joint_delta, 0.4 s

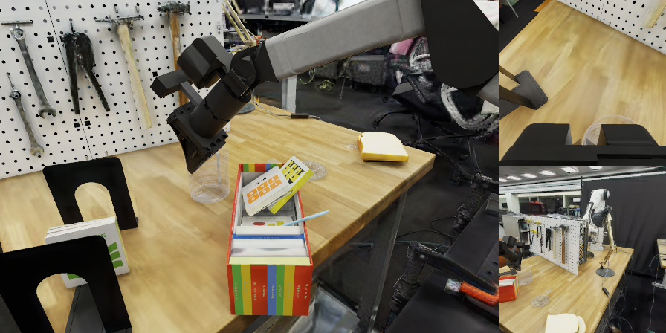R joints 23 153 133 -24 0 0, 596 252 87, 65 27 -71, 39 -92 0, 5. Camera 117 524 383, 66 -58 -48, -67 -74 -3

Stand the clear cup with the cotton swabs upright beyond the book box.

R500501478522501503495
